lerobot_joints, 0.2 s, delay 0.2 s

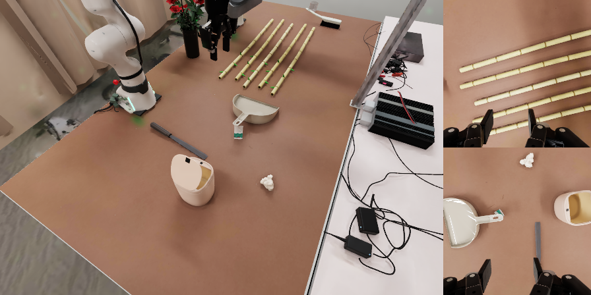R joints -4 -8 0 -105 0 94 3, 504 -560 429, -2 -1 -100, -12 -99 2, 59. L joints 0 -6 -9 -108 0 99 7, 510 457 387, -5 1 -100, -25 -97 0, 48. Camera 817 -1084 770, -32 52 -79, 87 49 -3
{"right_j1.pos": -4.4, "right_j2.pos": -8.2, "right_j3.pos": 0.2, "right_j4.pos": -104.8, "right_j5.pos": -0.3, "right_j6.pos": 94.5, "right_j7.pos": 3.1, "right_grip.pos": 66, "left_j1.pos": -0.1, "left_j2.pos": -6.3, "left_j3.pos": -8.8, "left_j4.pos": -108.0, "left_j5.pos": -0.4, "left_j6.pos": 98.8, "left_j7.pos": 7.3, "left_grip.pos": 54}

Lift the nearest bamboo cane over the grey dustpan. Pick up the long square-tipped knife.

{"right_j1.pos": -5.2, "right_j2.pos": -17.6, "right_j3.pos": -1.2, "right_j4.pos": -122.6, "right_j5.pos": -0.3, "right_j6.pos": 104.4, "right_j7.pos": 0.6, "right_grip.pos": 65, "left_j1.pos": -2.8, "left_j2.pos": -15.8, "left_j3.pos": -9.2, "left_j4.pos": -125.5, "left_j5.pos": -2.4, "left_j6.pos": 108.4, "left_j7.pos": 19.2, "left_grip.pos": 55}
